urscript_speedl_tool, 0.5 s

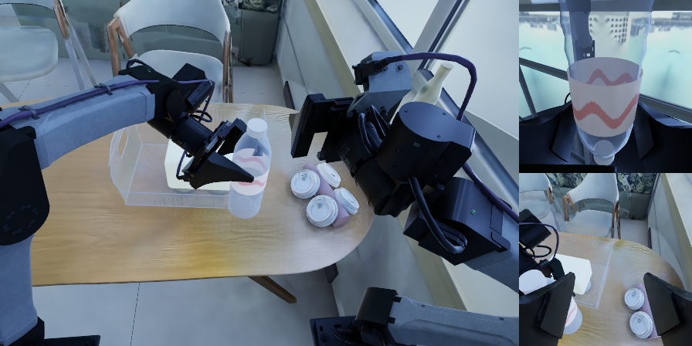R 134 311 387, -28 2 96, 96 0 28, 86. L 39 415 365, 85 35 -39, 41 1 91, 63. Camera 679, 9 76 64, 99 -12 0

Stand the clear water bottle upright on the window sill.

speedl(in_tool([0.020, -0.167, -0.036, 0.67, 0.05, 0.04]), a=5) # right
rq_move(0) # right
speedl(in_tool([0.000, 0.000, 0.000, 0.00, 0.00, 0.00]), a=5) # left
rq_move(189) # left
